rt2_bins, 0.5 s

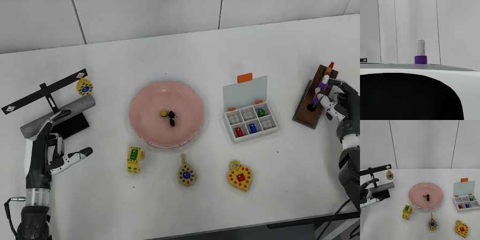R 519 -364 147, 66 63 40, 71 -70 -7, 14, tips -57 136 171, -53 173 165, -41 122 106, -58 127 97, -85 124 93. L 463 231 176, 36 -93 11, 90 37 21, 88, tips -4 97 189, -5 208 179, 5 124 115, 23 129 113, 45 130 116. Camera -3 63 1093, 45 -7 -89, -14 -99 0

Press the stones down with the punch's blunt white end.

0 129 127 110 128 128 128 255 128 128 128 128 128 128 128 128 128 128 128 128 128 128 128 128 128 128 128 128 128 15 128 128 128 128 128 128 128 128 128 128 128 128 128 128 128
